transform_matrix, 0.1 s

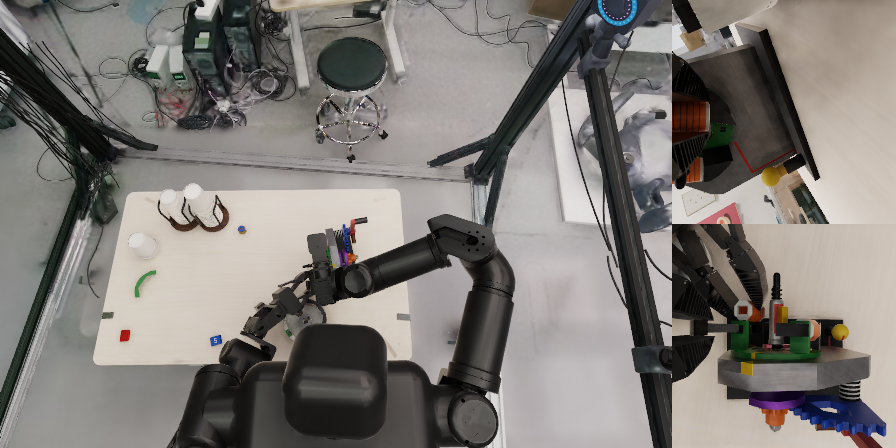R 331 32 153, 26 4 -96, 18 -98 1, 12. L 366 67 67, 68 -68 -26, 71 53 47, 24. Camera 48 -5 1288, 38 0 -93, 0 -100 -1
right matrix: 0.948 0.180 0.262 0.331 0.177 -0.984 0.037 0.032 0.264 0.011 -0.964 0.153; gripper: 0.012
left matrix: 0.181 0.708 0.682 0.366 0.500 0.531 -0.684 0.067 -0.847 0.465 -0.258 0.067; gripper: 0.024

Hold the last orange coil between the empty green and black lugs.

right matrix: 0.948 0.181 0.262 0.331 0.177 -0.983 0.038 0.032 0.264 0.011 -0.964 0.153; gripper: 0.000
left matrix: 0.185 0.708 0.681 0.366 0.500 0.529 -0.686 0.063 -0.846 0.467 -0.256 0.069; gripper: 0.000
